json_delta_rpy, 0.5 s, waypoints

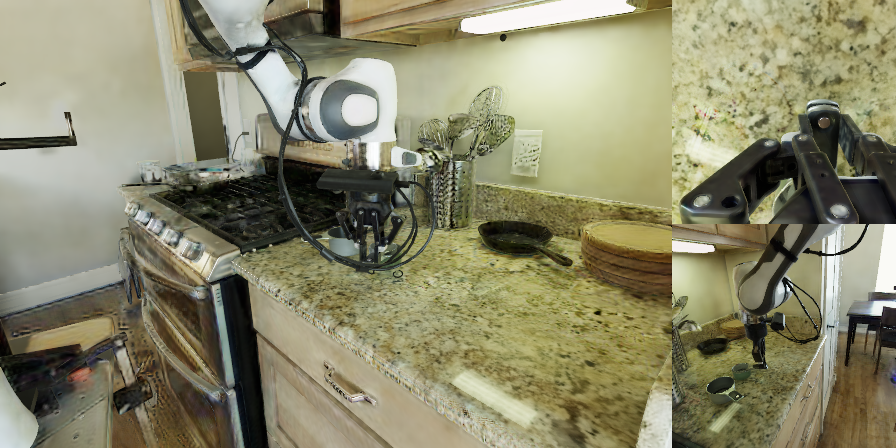R 593 74 50, -4 -3 -100, -57 82 0, 26. Camera 216 -484 341, 46 83 -32, 87 -49 -4

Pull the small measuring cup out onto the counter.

{"arm": {"position": {"x": 0.0, "y": 0.0, "z": 22.0}, "rotation": {"roll": 0.0, "pitch": -0.1, "yaw": 0.0}, "grip": 0.00}}
